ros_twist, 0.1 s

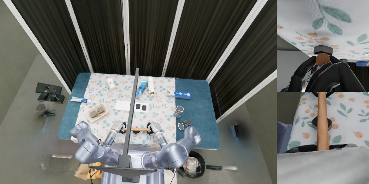R 269 -94 49, -6 76 -65, 100 3 -5, 25, tips -11 96 117, -25 118 139, -30 80 93, -38 85 71, -52 85 59. L 259 86 47, -1 -82 -58, 100 3 -5, 24, tips 19 94 114, 42 118 135, 34 78 80, 43 82 63, 56 84 49. Camera -140 -34 1329, 52 3 -86, 7 -100 1

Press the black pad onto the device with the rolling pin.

right_twist: {linear: {x: 0.003, y: -0.002, z: -0.006}, angular: {x: 0.00, y: 0.00, z: 0.00}}
right_gripper: {position: 0.000}
right_thumb: {thumb_x: 0.000, thumb_y: 0.000, thumb_z: 0.000}
right_index: {index_x: 0.000, index_y: 0.000, index_z: 0.000}
right_middle: {middle_x: 0.000, middle_y: 0.000, middle_z: 0.000}
right_ring: {ring_x: 0.000, ring_y: 0.000, ring_z: 0.000}
right_little: {little_x: 0.000, little_y: 0.000, little_z: 0.000}
left_twist: {linear: {x: 0.000, y: 0.003, z: -0.006}, angular: {x: 0.00, y: 0.00, z: 0.00}}
left_gripper: {position: 0.000}
left_thumb: {thumb_x: 0.000, thumb_y: 0.000, thumb_z: 0.000}
left_index: {index_x: 0.000, index_y: 0.000, index_z: 0.000}
left_middle: {middle_x: 0.000, middle_y: 0.000, middle_z: 0.000}
left_ring: {ring_x: 0.000, ring_y: 0.000, ring_z: 0.000}
left_little: {little_x: 0.000, little_y: 0.000, little_z: 0.000}
